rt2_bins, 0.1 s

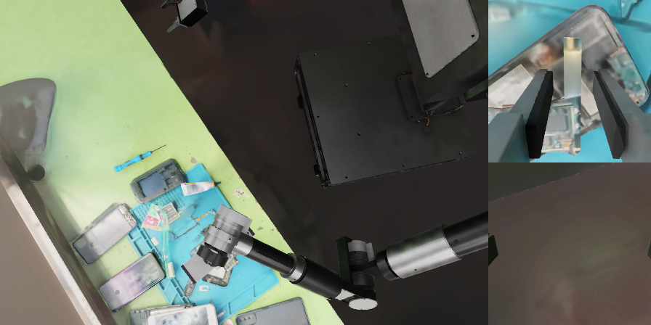R 706 -397 -200, 73 2 -68, 2 -100 -1, 82. L 655 365 24, 0 0 -100, -89 -45 0, 22. Base. Camera 596 332 931, -4 -17 -98, -98 20 0

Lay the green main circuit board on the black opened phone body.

0 128 128 128 128 128 128 3 127 128 128 128 128 128 192 128 128 128
